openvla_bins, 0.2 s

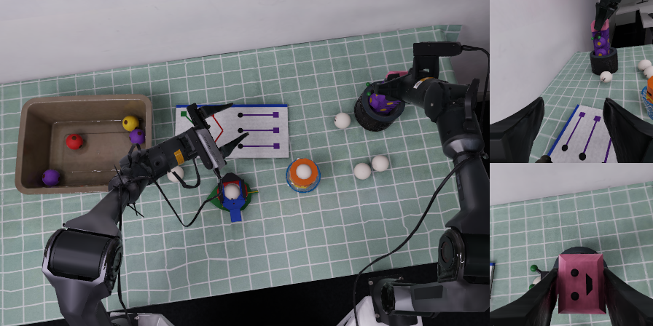R 331 -172 885, -3 -30 95, 100 -2 2, 39. L -21 -88 885, 85 -45 29, 45 89 5, 65. Camera 1002, 0 -23 -97

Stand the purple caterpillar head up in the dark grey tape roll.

129 128 127 129 129 129 142 124 124 125 130 123 121 166
